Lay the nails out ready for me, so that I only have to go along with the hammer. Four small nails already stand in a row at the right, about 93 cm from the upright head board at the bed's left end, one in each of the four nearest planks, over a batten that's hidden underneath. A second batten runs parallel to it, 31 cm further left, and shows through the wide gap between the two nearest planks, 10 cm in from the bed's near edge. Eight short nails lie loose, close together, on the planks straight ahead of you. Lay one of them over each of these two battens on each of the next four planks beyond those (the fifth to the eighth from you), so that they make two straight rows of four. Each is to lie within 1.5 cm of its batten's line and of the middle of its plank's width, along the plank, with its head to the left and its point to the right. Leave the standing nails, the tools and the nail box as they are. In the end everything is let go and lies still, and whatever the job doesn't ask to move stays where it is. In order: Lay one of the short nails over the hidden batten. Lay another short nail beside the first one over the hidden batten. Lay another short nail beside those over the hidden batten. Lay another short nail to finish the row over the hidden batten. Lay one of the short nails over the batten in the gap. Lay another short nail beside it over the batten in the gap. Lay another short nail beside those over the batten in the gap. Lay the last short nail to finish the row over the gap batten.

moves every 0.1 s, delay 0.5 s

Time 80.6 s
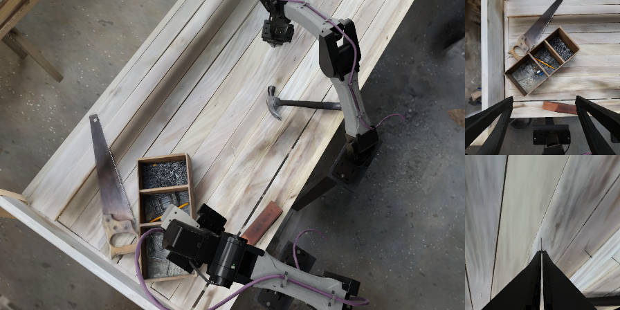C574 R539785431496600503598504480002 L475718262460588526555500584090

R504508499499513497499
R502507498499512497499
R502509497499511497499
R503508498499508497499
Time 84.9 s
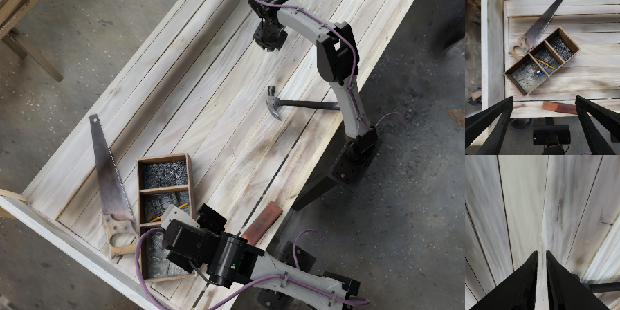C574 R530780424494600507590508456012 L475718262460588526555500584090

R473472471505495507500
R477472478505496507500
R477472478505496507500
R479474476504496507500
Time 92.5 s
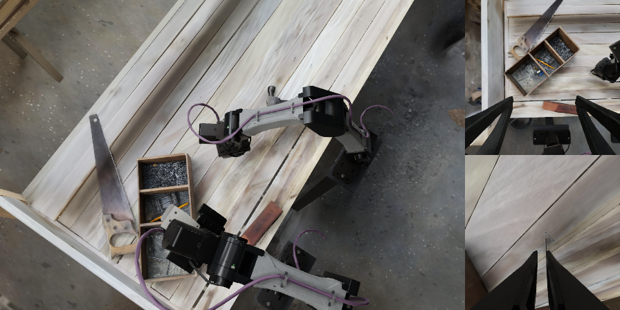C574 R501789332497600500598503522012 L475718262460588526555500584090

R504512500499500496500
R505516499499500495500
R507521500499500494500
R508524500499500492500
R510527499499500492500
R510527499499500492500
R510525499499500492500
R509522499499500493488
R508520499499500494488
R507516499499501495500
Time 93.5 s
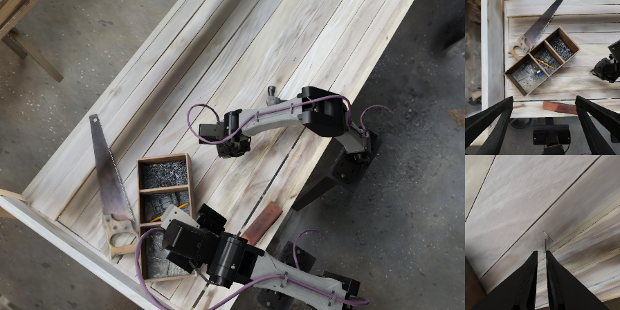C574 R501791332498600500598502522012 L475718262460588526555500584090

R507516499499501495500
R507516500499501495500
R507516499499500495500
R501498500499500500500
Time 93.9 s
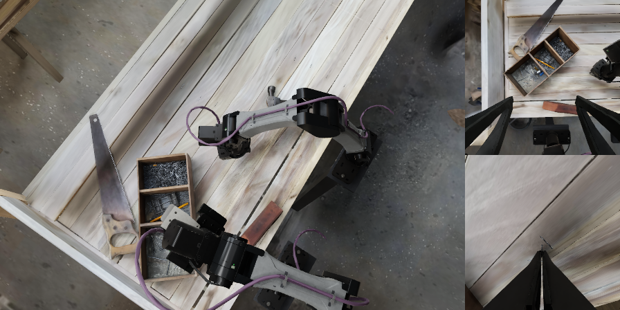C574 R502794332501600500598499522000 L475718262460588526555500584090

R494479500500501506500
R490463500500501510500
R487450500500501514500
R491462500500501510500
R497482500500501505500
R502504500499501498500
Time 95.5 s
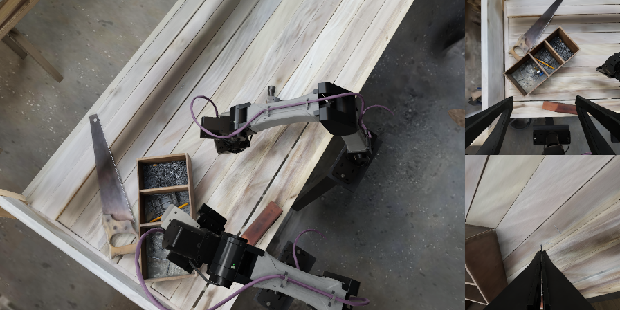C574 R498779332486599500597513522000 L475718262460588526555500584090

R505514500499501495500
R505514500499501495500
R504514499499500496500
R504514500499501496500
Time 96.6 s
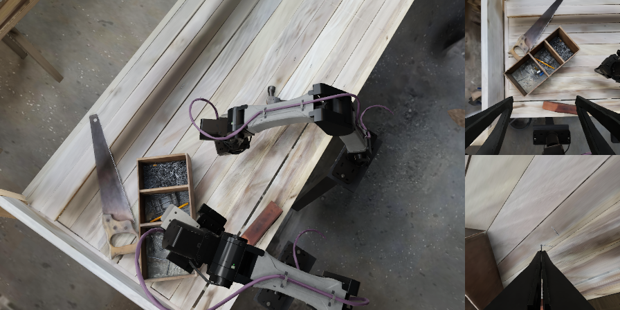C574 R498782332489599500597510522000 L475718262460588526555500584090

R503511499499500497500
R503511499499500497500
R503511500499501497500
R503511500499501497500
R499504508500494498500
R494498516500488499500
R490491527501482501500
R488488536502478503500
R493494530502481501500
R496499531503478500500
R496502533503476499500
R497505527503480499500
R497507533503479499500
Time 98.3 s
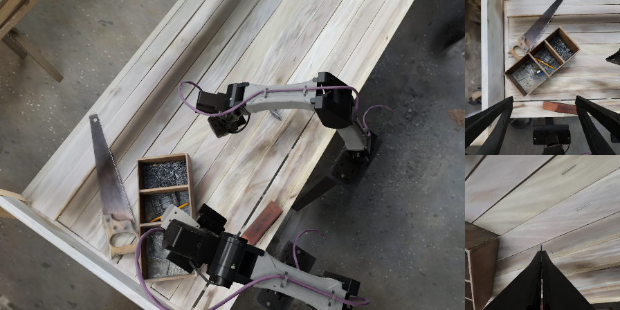C574 R493775348483599502586514550000 L475718262460588526555500584090

R499508529503480499500
R501508534504479499500
R502508536504477498500
R502508531503480498500
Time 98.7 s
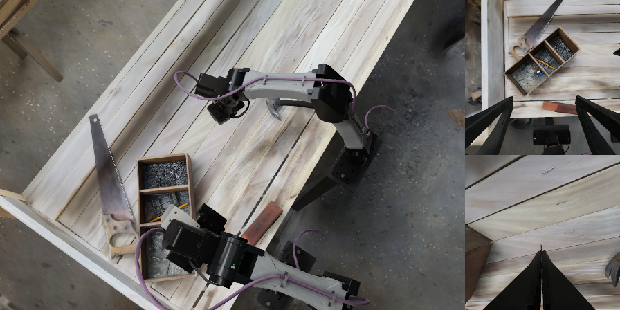C574 R493774359482598503575512565000 L475718262460588526555500584090

R504509534504479498500
R507509536504478498500
R505510530503480498500
R507510534504479498500
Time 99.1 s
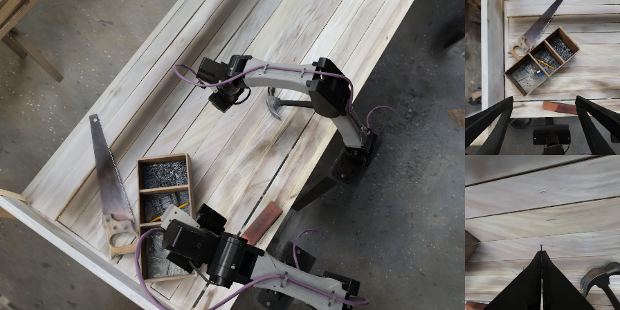C574 R493774370481598505562508578000 L475718262460588526555500584090

R508510535504477498500
R507510530503480498500
R509510533504479499500
R512510535504478498500
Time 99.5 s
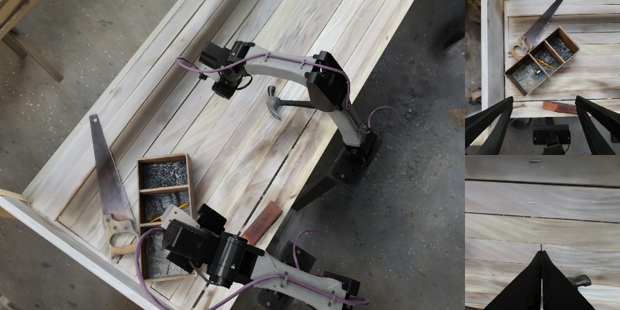C574 R494773382481598507546502589000 L475718262460588526555500584090

R510510530503480498500
R510510534503479498500
R513511534504478498500
R512512529503479498500
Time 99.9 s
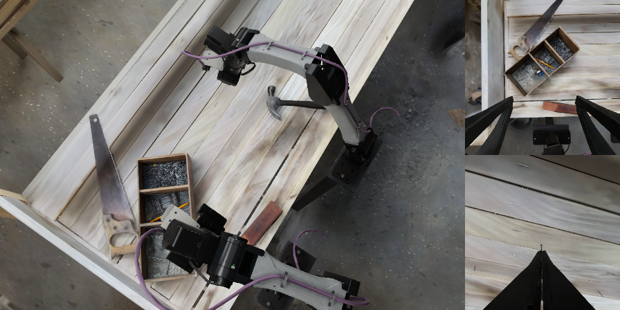C574 R497773394480598510527496596000 L475718262460588526555500584090

R516513531503479498500
R516512533503478498500
R514512529503480498500
R517512530503479497500
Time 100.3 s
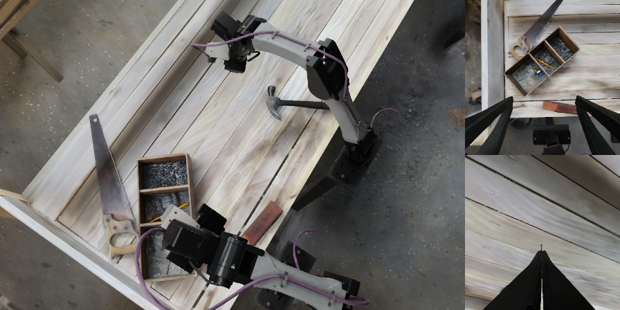C574 R501773406480597513509489599000 L475718262460588526555500584090

R519513530503478497500
R517513527503479497500
R521514528503479497500
R523515529503478497500
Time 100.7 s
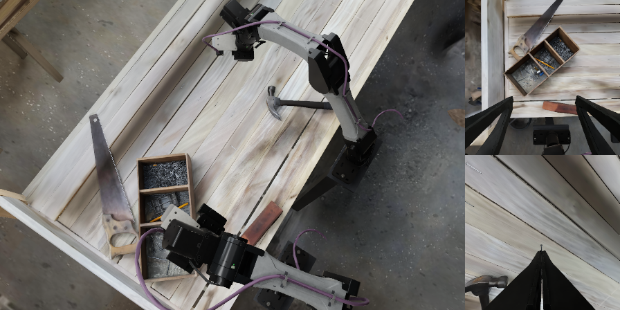C574 R507774417479597515491483598000 L475718262460588526555500584090

R520514526502480497500
R521523524500480496500
R522531521499479495500
R522537517497479494500
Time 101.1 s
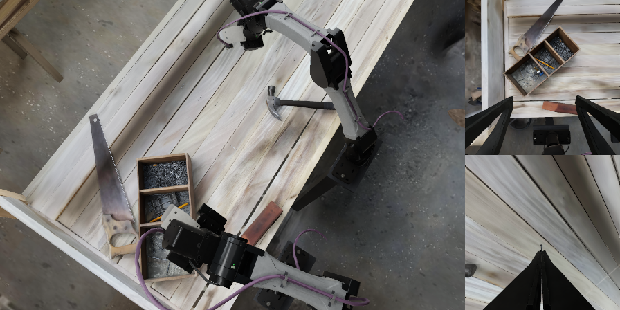C574 R514774427480596518473477593000 L475718262460588526555500584090

R524538514497477494500
R522534513498476495500
R515526507498480497500
R510524504498478497500
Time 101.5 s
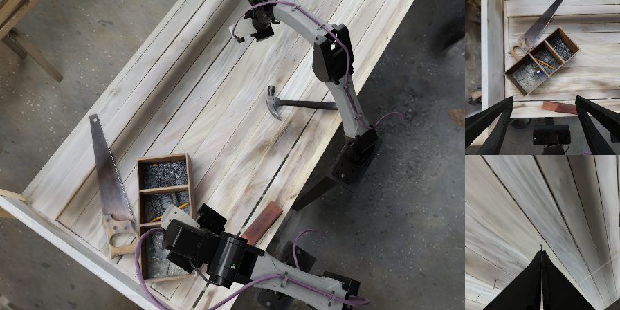C574 R521775436480596519458474587000 L475718262460588526555500584090

R507525502498476497500
R504522500498480498500
R503524496497483498500
R502523494497486498500
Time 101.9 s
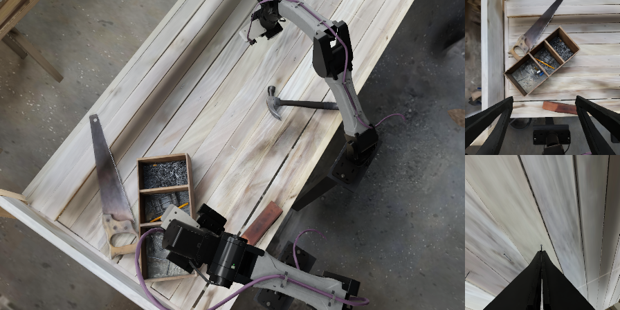C574 R529784442484597516440478577000 L475718262460588526555500584090

R501525492496488498500
R501528491495489497500
R501527491495492498500
R501527491495496498500
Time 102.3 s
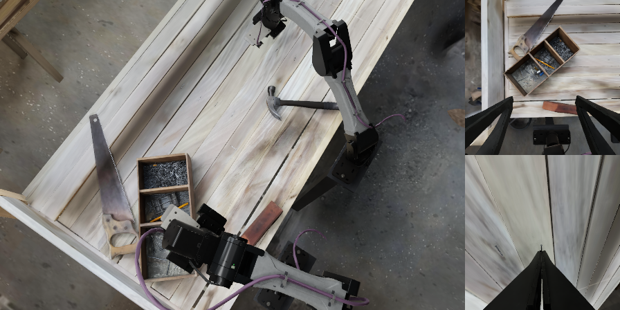C574 R530787444484598515425478562000 L475718262460588526555500584090

R501525491495498499500
R500525490494500499500
R500523490495500499500
R500522491495500499514
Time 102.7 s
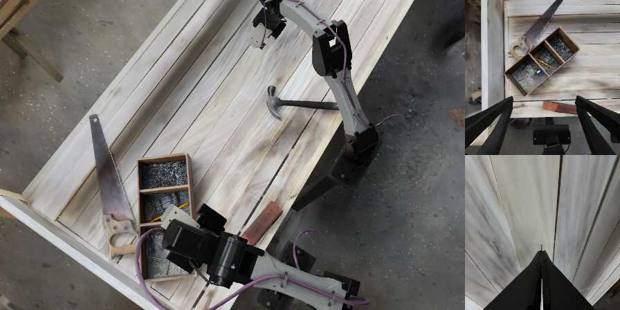C574 R531789443485598514417480553000 L475718262460588526555500584090

R500521491495500499510
R500518492495500499507
R500518492495500499500
R500518492495500499500
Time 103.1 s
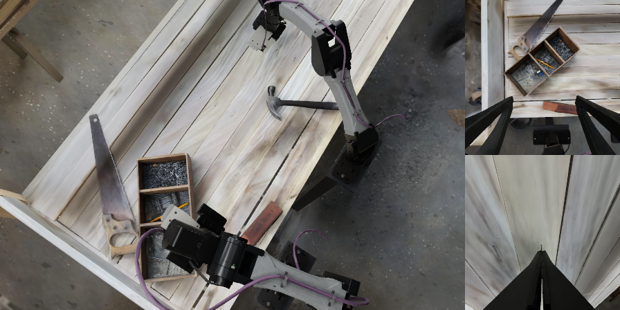C574 R531791443485598513417481552000 L475718262460588526555500584090

R499518493495500499500
R499518493495500499500
R499515494496500500500
R499509494
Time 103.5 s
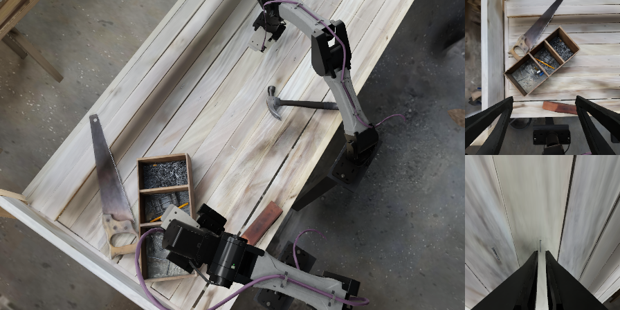C574 R531791443485598513417481552011 L475718262460588526555500584090

R499509494
R499509494497500500500
R499509494497500500500
R499509494497500500500
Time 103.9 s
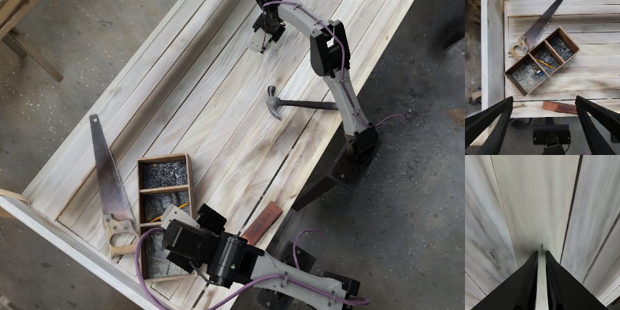C574 R531794442486598512417482552011 L475718262460588526555500584090

R499510494497500500500
R499509494497500500500
R499509494497500500500
R499509494497500500500
R499509494497500500500
R499509494497500500500
R499509494
R497492498500500502500
R495474502504500504500
R486457497506502506500
R477442493507505509500
R464428482508507511507
R470434488508507510507
R468435481507509510500
R473453478504510508500
R475466472501511506500
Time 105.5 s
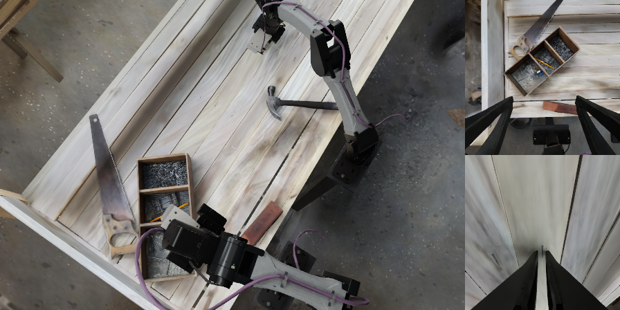C574 R530793441486598512417482553011 L475718262460588526555500584090

R475472470500511506500
R482472482501509505500
R484470483502509506500
R483468482502510506500
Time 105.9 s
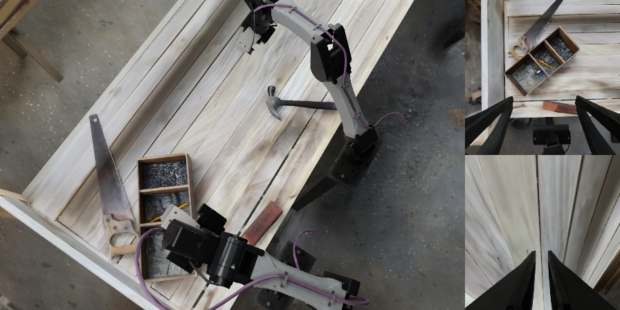C574 R518779433479596516421473555017 L475718262460588526555500584090

R481468475501511506500
R483468483503508506500
R483469480503508506500
R484470479502509506500
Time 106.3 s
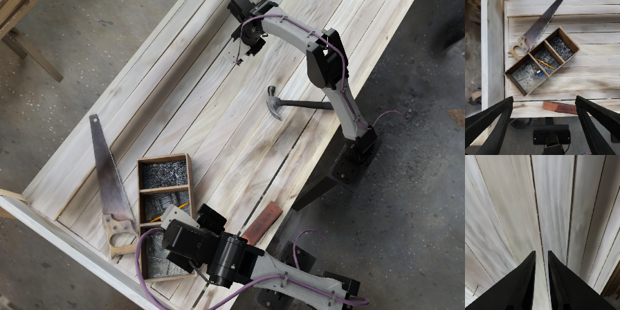C574 R510779421479597512424476561017 L475718262460588526555500584090

R483470475502511506500
R486470484503509506500
R486470481503509506500
R486471480503510506500
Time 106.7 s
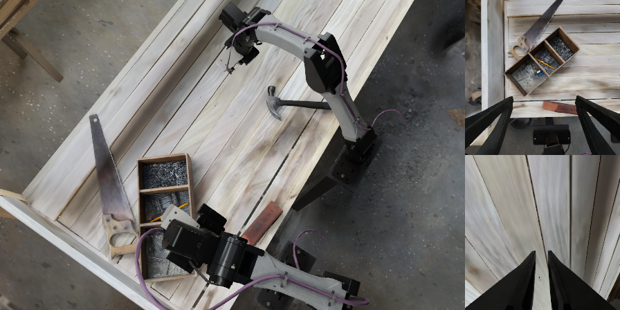C574 R505779411479597510428478566017 L475718262460588526555500584090

R485471474502511505500
R483471469502510505500
R484472466501511506500
R488473468501511505500
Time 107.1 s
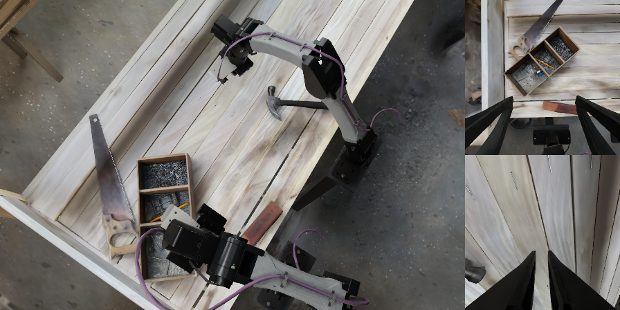C574 R500778401480598507432480570017 L475718262460588526555500584090

R490473470501512506500
R489473470501512506500
R490474470501512506500
R490474469501512506500
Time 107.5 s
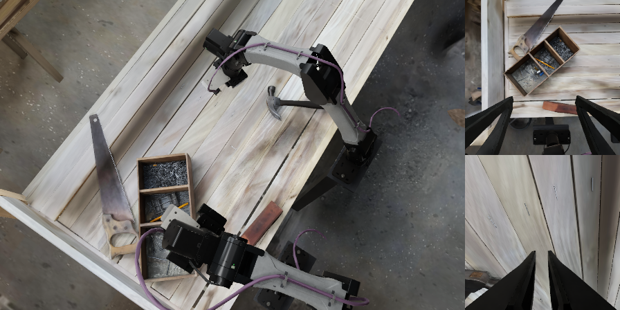C574 R496778389481598506436483575017 L475718262460588526555500584090

R491475468501512506500
R493475470501512506500
R494476470501512506500
R495476469500513506500
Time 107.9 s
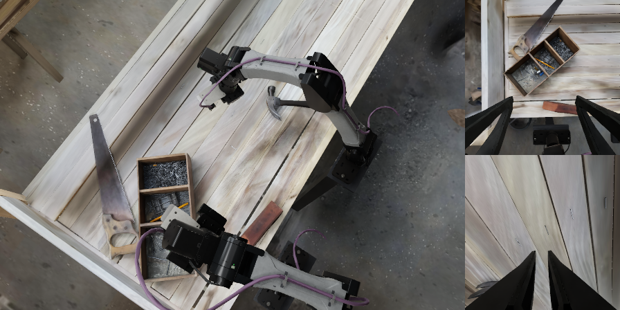C574 R493779375482598503442487580017 L475718262460588526555500584090

R495476472501512506500
R496477470501512506500
R497478469501513506500
R498478472500512506500
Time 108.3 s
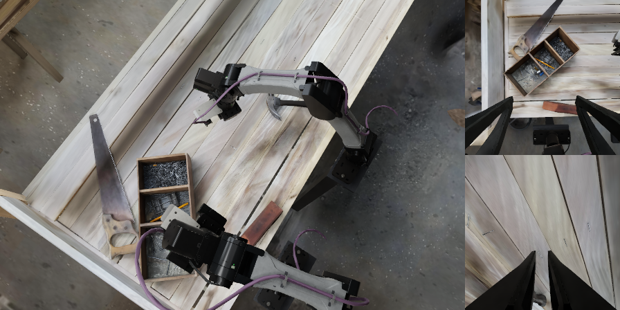C574 R492779361484599501447491584017 L475718262460588526555500584090

R500480471500513505500
R501482471500513505500
R500483477501512505500
R501491482501512503500
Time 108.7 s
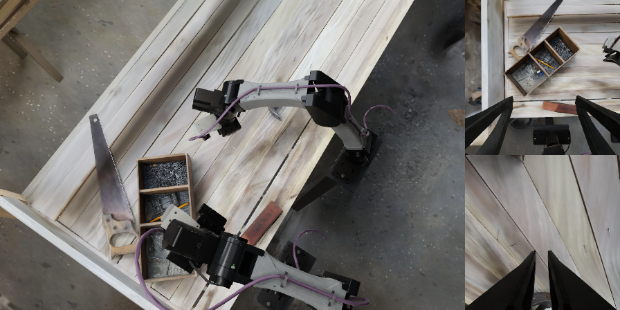C574 R493780347487599500454494589017 L475718262460588526555500584090

R500495489501512502500
R500499493501511501500
R498497497502509502500
R498500499502508501500
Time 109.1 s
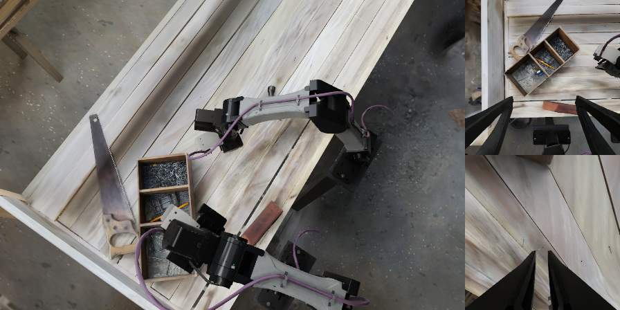C574 R496781334490599498461498592017 L475718262460588526555500584090

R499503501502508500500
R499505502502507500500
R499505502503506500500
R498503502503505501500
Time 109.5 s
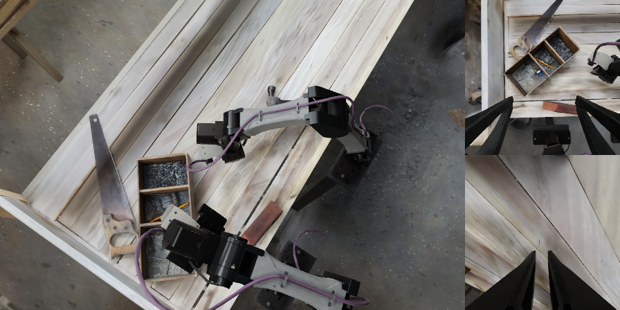C574 R499783328493600498469500595017 L475718262460588526555500584090

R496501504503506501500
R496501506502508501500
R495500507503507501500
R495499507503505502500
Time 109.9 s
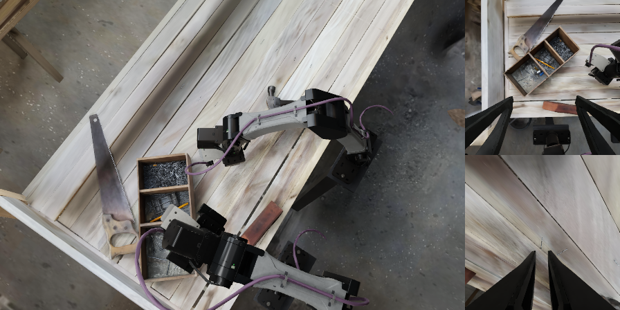C574 R500786326496600498475501597017 L475718262460588526555500584090

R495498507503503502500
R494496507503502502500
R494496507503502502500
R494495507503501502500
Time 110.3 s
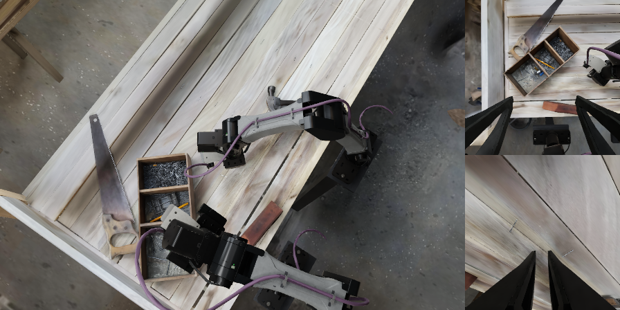C574 R501789325499600498480502598017 L475718262460588526555500584090

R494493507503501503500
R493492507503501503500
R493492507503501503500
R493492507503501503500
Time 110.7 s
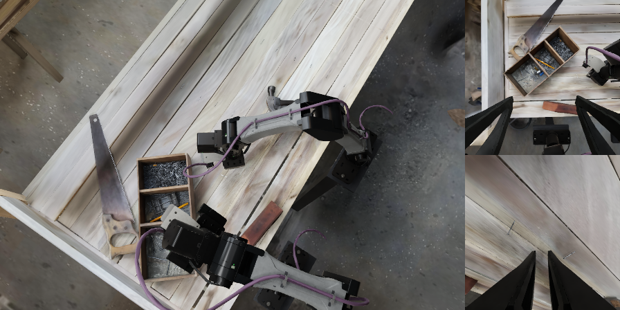C574 R501790325499600498482502598017 L475718262460588526555500584090

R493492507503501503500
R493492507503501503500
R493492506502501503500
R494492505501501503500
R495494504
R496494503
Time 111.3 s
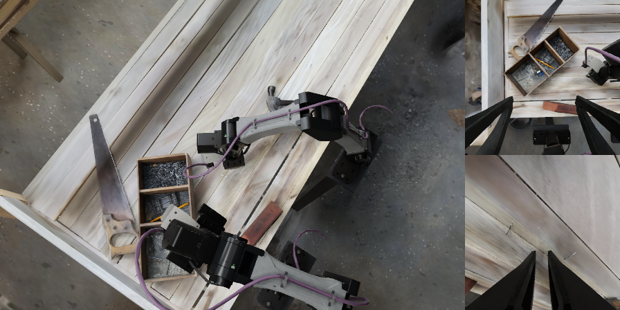C574 R501791325500600498482502598017 L475718262460588526555500584090

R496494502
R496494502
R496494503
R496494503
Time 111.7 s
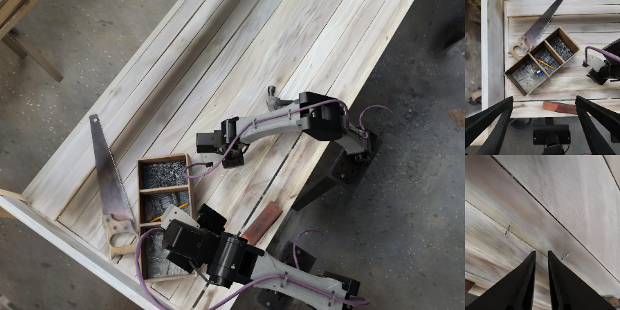C574 R501790326499600500482500598017 L475718262460588526555500584090

R496494503
R496494502
R496494502
R497495502
R497495502
R490486496500506504500
R484478490500512505500
R479477479499519505500
R480482470498521503500
R490493474498517500500
R497502478498520497500
R500505482498522496500
R499503487498519498500
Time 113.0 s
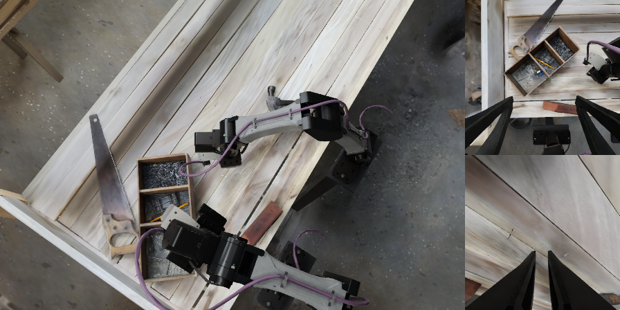C574 R497787325495600500489499599017 L475718262460588526555500584090

R498502488498519499500
R499502490498521499500
R500505494498521498500
R501509496499518498500
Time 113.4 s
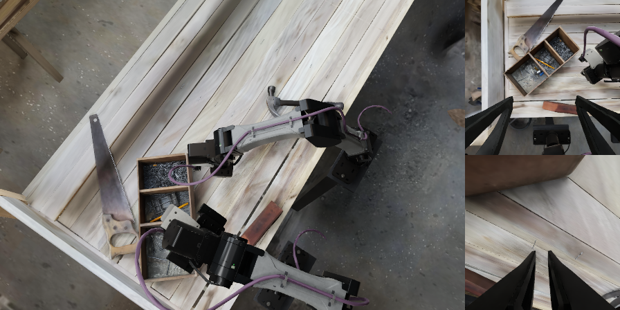C574 R492783316493600500509501600017 L475718262460588526555500584090

R503511498499514497500
R504511498499511497500
R504511498500507498500
R504511498500504498500
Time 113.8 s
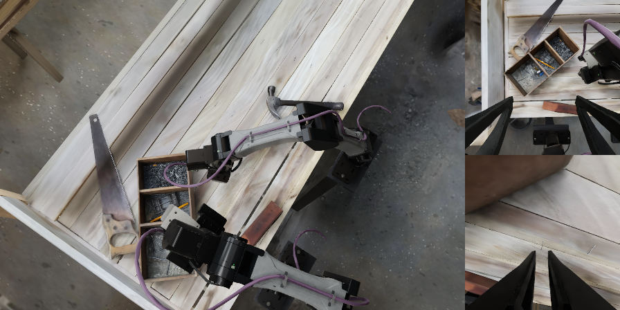C574 R491784313493600499527503596017 L475718262460588526555500584090

R505513498500502497500
R506512498
R505510498
R505507498
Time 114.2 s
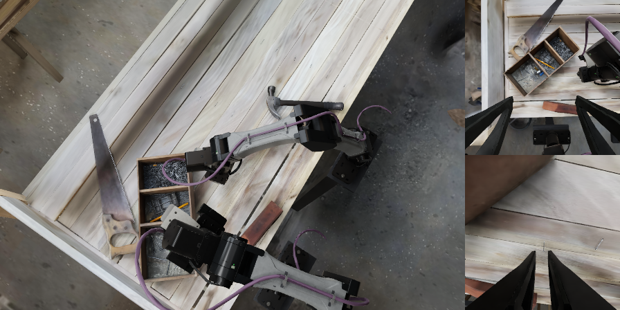C574 R492786313495600499539502592017 L475718262460588526555500584090

R504506498
R504507498
R504507498
R504506498
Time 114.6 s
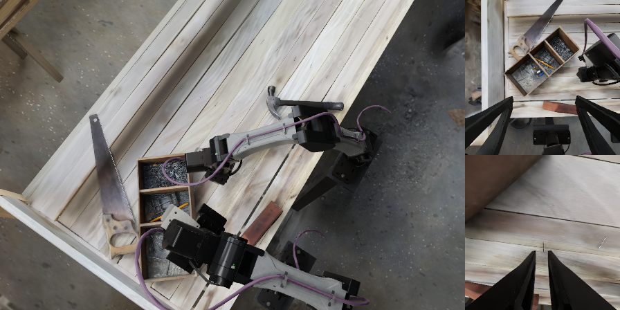C574 R492787313497600500541502591017 L475718262460588526555500584090

R504506498
R504507498
R504506498
R504506498
R504506498
R504506498
R506513499500499497500
R508519499500499496500
R509523499501499494500
R509524499501499494500
R508522499501499494500
R507518499500499496500
R507516499500499496500
R507518499500499496500
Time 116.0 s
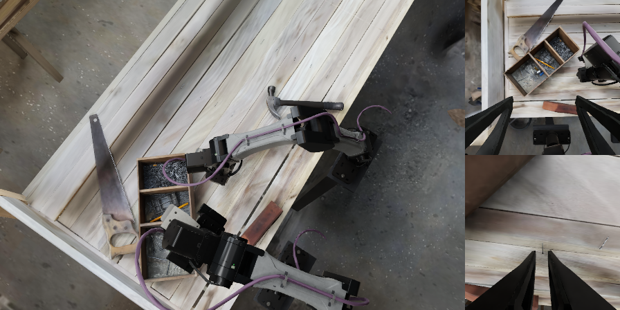C574 R493789313498600500541501591017 L475718262460588526555500584090

R507518499500499496483
R507518499500499496483
R509517501501499495495
R509517501501499495500
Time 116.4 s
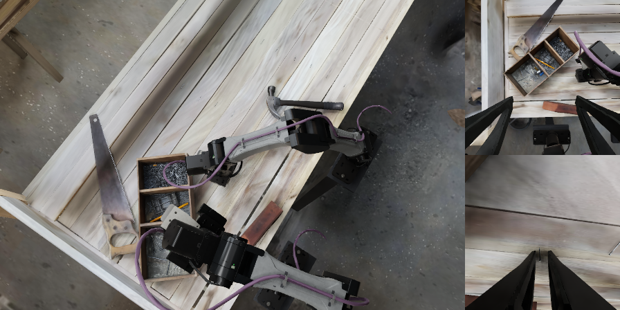C574 R494794313502600500541499591017 L475718262460588526555500584090

R509516501501499495500
R509517501501499495500
R502496500500499500500
R496475499500499506500
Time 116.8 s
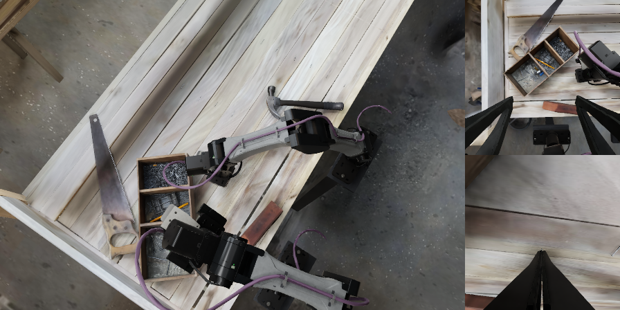C574 R494794313502600500541500591000 L475718262460588526555500584090

R492459498499499510500
R488444498498499514500
R490448498499499513500
R494463499499499509500
R500486499500500503500
R503500500501499500500
R503503500501499499500
R503506500501499498500
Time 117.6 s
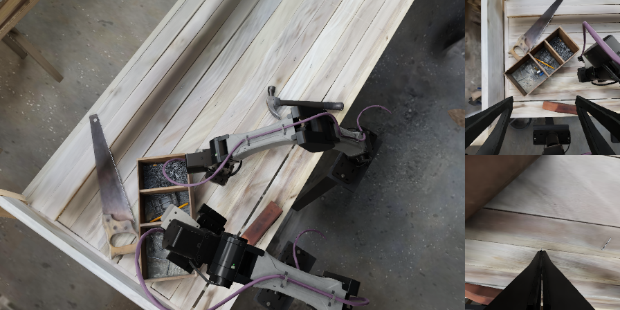C574 R491786312494600499541504591000 L475718262460588526555500584090

R504509500
R505512500501499497500
R505514500501499496500
R506513500501499496500
R505510500501499497500
R504506500
R503505500
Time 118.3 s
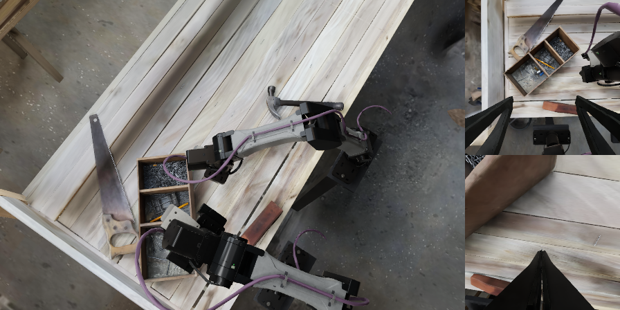C574 R491781312491600498541506591000 L475718262460588526555500584090

R503505500
R503505500
R504505500
R504505500
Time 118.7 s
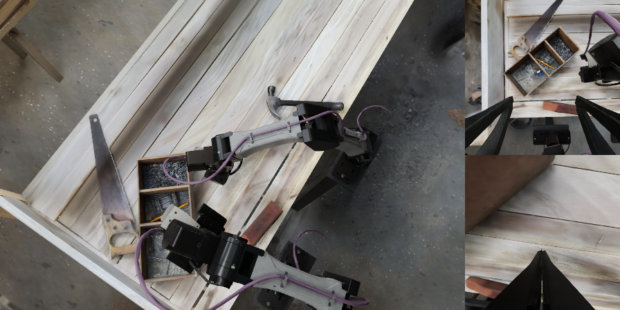C574 R491783312492600498541505591000 L475718262460588526555500584090

R504505500
R504505500
R504505500
R503504500
R503504500
R503504500
R503504500
R503503500
R503503500
R502503500
R502503500
R502503500
R502503500
R502503500
R493497509499505502500
R484491517498510504500
R477485528497514507500
R473482536496517509500
R476484536496516508500
R478486536496514508500
R478486535496513508500
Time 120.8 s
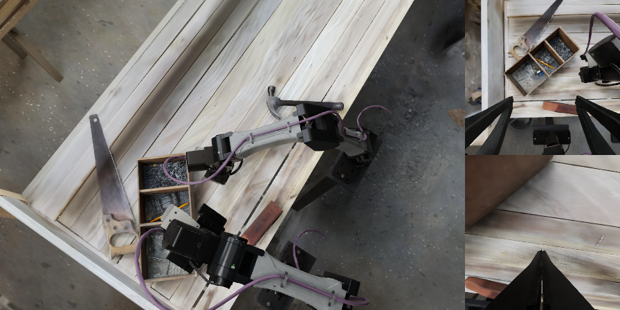C574 R491784313493600498542504591000 L475718262460588526555500584090

R480489534496512508500
R481492538496513507500
R482495541496513507500
R483496539497513506500
